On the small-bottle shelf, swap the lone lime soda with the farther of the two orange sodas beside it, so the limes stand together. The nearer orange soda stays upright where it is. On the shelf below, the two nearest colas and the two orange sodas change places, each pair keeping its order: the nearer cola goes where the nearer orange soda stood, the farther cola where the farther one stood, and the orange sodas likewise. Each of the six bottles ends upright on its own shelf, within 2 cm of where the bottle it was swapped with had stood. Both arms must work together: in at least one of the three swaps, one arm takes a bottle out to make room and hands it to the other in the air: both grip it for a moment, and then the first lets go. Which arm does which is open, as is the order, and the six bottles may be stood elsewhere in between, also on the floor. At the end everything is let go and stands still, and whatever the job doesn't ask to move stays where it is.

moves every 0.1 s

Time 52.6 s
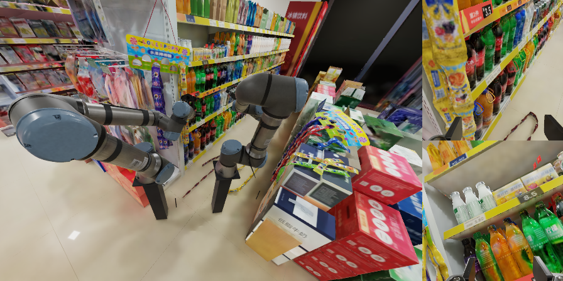C540 R539587507420464547533539586064 L482617459508554584600494494088

R486507512502504500495 L516515511503503502500
R486507511502504499490 L516515511504503502500
R485507511502504499500 L516516511504503502500
R486506511502504499500 L515514510503502501500
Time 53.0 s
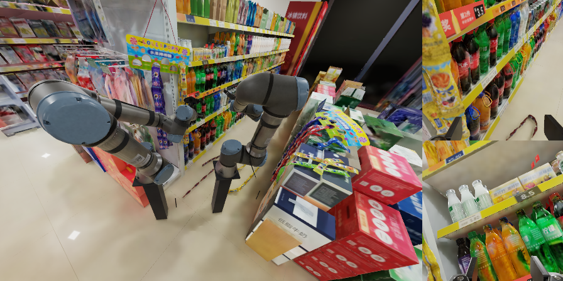C540 R535589510421464549536538585058 L486621462509552585600496492088

R486505510503504499500 L514515511503502501500
R485505510503504498500 L514515511503502501500
R485505510503505498500 L514516512503503501500
R484506510503505497500 L514516513504503501500
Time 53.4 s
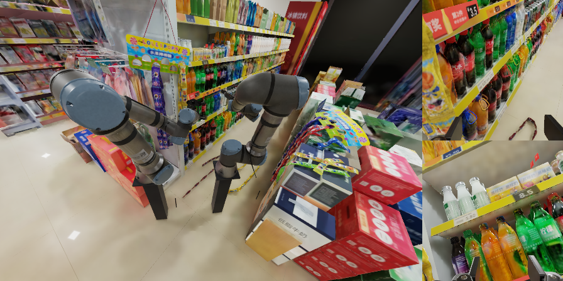C540 R532590512422463551539535585054 L490624465510550586599497490088

R484506510503505497500 L514516513504503501500
R485504508502504497500 L513515511503503501500
R485504508502504497500 L512514512503503501500
R485504507502503497500 L512514513503503501500
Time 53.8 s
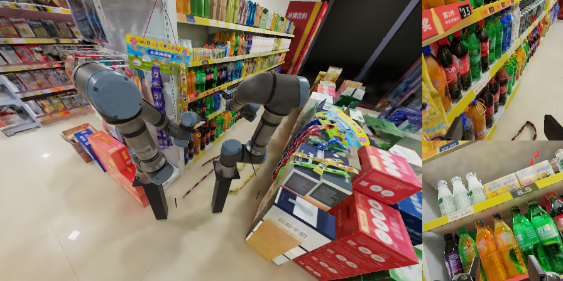C540 R528592514423464554543533584054 L493627468512547587599498487088

R484504507503504496500 L512515514504503500500
R483505507503504496500 L512515516504502500500
R483505507503504495500 L512515516504502500500
R484504507503504496500 L511514515503502500500
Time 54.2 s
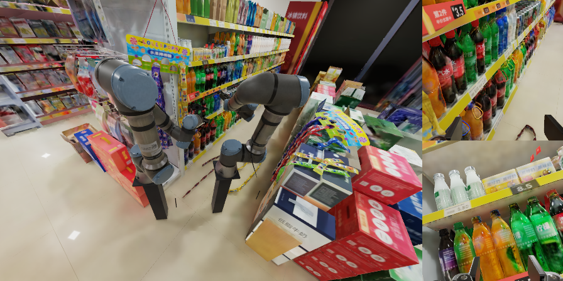C540 R524593516424466555547530583054 L496631471514544588599499485088

R484504506503503495500 L510512517504503499500
R484505505503503495500 L509512518504503499500
R483505505503503494500 L509512519504503499500
R482505505503503494500 L509512520504503499500
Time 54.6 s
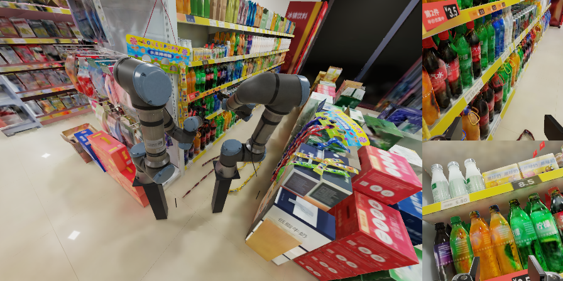C540 R520595517424468557550526582054 L498634475516542589598499483088

R482505505503504494500 L509512520505503499500
R482505505503504494500 L509512520505503499500
R486504503503503495500 L507509516504502499500
R486504503503503495500 L505509516504502499500
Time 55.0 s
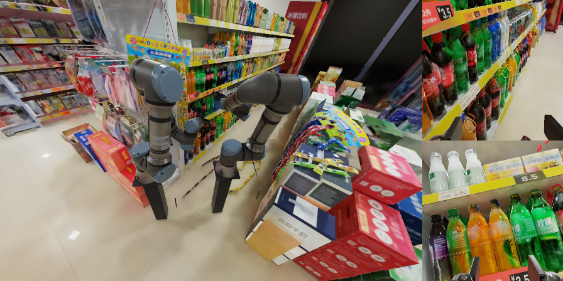C540 R516596518424470558554522581054 L500637480519538591598499480088

R486505502503502494500 L504509517504502499500
R484505502503502494500 L504509519504502499500
R483506502503502493500 L504510521505502499500
R483505502503503493500 L504510521505502499500
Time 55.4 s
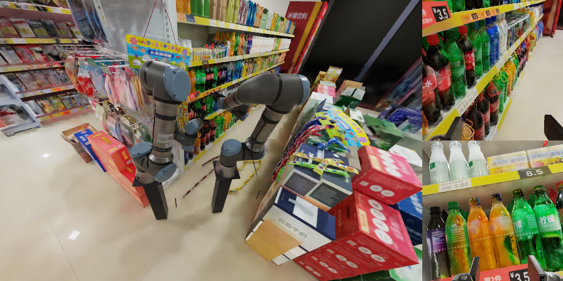C540 R513598519424473559556517581054 L501639484520535592598498479088

R483505502503503493500 L503510521505503499500
R484505502503503493500 L503509519505503499500
R488503501502502495500 L502507515504502499500
R489503501502501495495 L501506514504502499500
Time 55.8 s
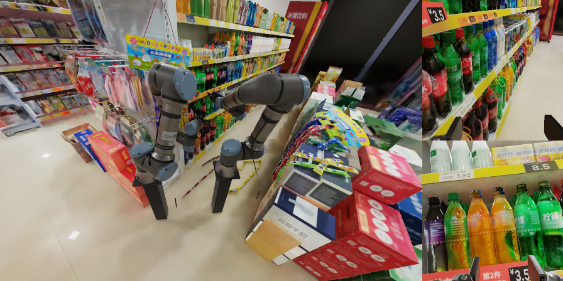C540 R509599519424476560559512580054 L502641488523531592597499477088

R490503500502501496495 L500506513504501499500
R491503500502501496495 L499506512504501499500
R491503500502501496490 L499506512503501500500
R491503500502501496500 L499506511503501500500
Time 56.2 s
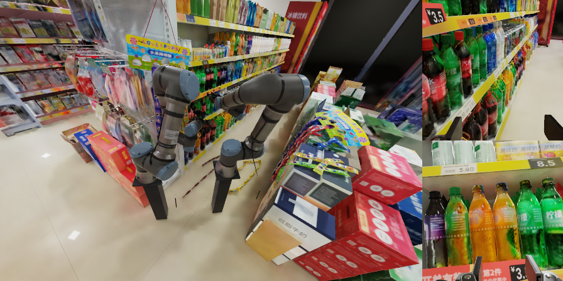C540 R507600519423478560560509580049 L501642491524528593597499476088

R492502500502501496500 L499505510503501500500
R493502500502501496500 L499505509503501500500
R493502500502501496504 L499504509503501500500
R494501500502501497505 L499504508
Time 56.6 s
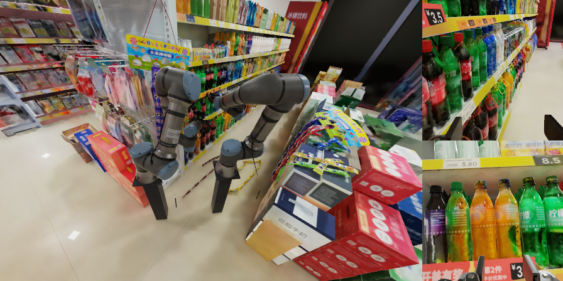C540 R505601519423480561561506579044 L501643493524526594597499475088

R494501500501501497505 L499504507502501500500
R495501500501501498505 L499504507
R496501500 L500503506502501500500
R496500500501500498500 L500503505
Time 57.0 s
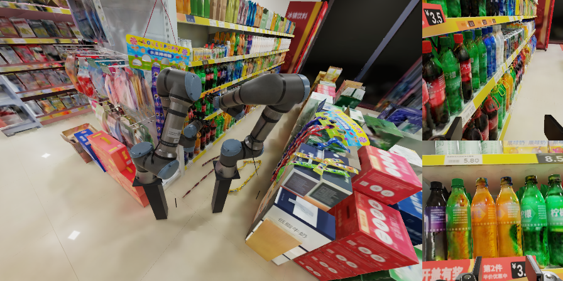C540 R504602519423481561561504579049 L501644495525524594597500474088

R496500500 L500502505
R497500500 L500502505
R497500500501500498500 L500502504501501500500
R497501500 L499502504
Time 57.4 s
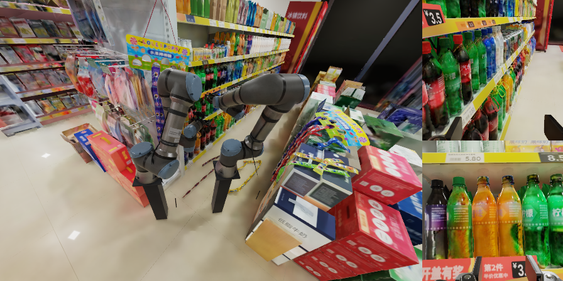C540 R503602519423481561561503579049 L501645496525523594597500474088

R497501500 L499503504502501500500
R497501500501501498500 L499503504
R497501500 L500503504
R497501500 L500502504
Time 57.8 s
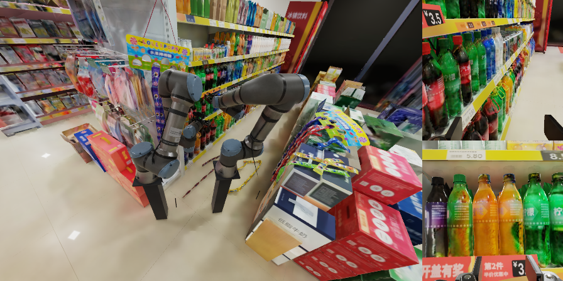C540 R502602519423482561562502579049 L501645497526522594596500473088

R497500500501501498500 L500502504501501499500
R497500500 L500502504
R498500500 L500502503
L500501503
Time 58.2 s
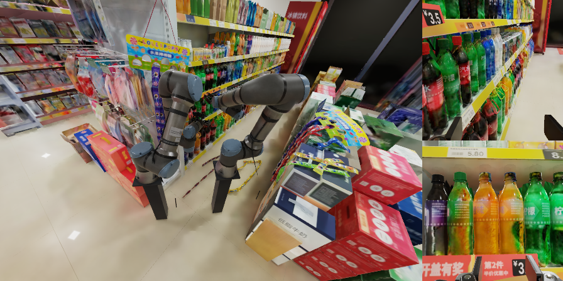C540 R501603519423483561562501578049 L501646498527521594596500473088

hold
hold
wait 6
R495496500
R489493500500499499500
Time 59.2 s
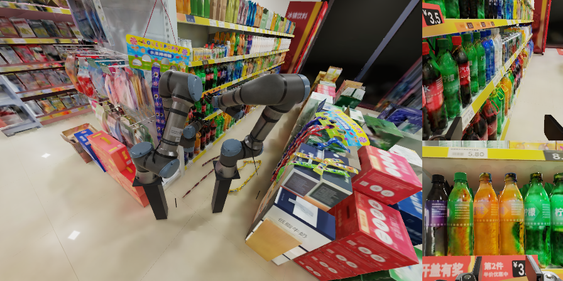C540 R501602519423483561562500578049 L501646498527521594596500472088

R475481501499497498500
R461472502498496498500
R447461503497494497500
R437453503496494496500
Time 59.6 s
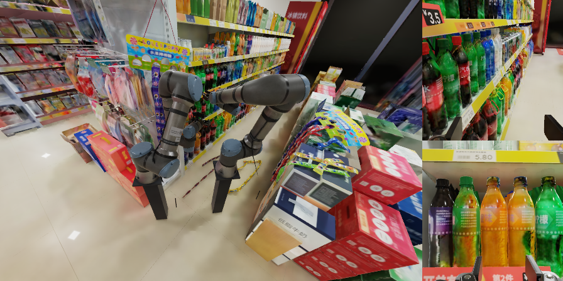C540 R493596520421485559560500580049 L501646498527521594596500472088

R431448503496493495500
R428445502496493495500
R428445504497493495500
R429447507497494496500
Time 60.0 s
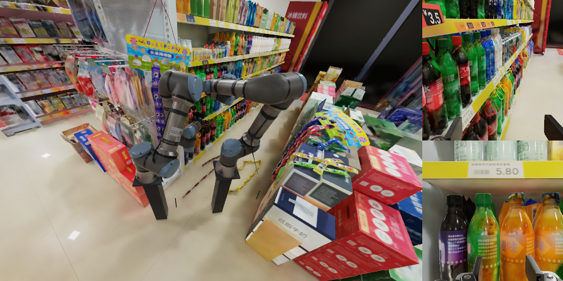C540 R476583521417490555555501583049 L501646498527521594596500472088

R436452512497495497500
R442456517498497498500
R454465517
R464472516
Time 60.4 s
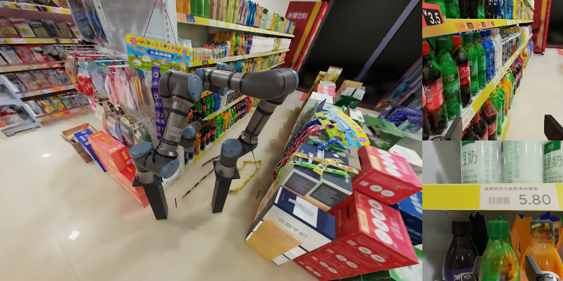C540 R462572524415492552552501585049 L501646498527521594596500472088

R476482511
R485490507
R492495504
R496499502
